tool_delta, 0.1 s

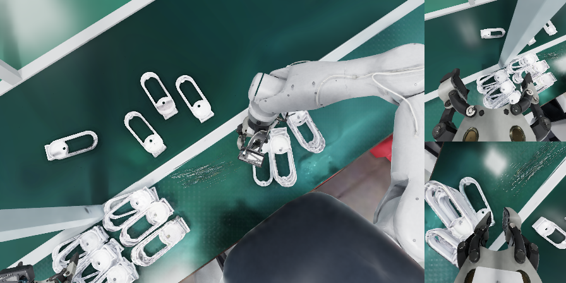R 107 1105 163, -16 89 -43, -94 -1 34, 24. L -402 953 -143, -14 59 79, 98 -3 20, 121. Camera 1196, 0 99 16, 100 0 0

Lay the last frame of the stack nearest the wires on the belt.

R519470513517497467501
